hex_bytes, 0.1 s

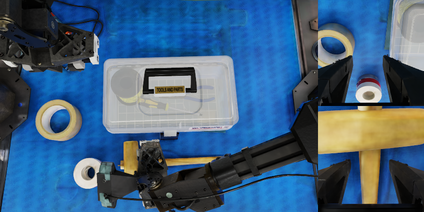R -29 650 -23, -18 96 23, -5 -24 97, 43. L -180 451 176, -1 100 3, 100 1 4, 29. Camera 678, 0 98 20, 100 0 0

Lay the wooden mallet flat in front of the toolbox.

80182F75B8008008004BD800800800800800800855
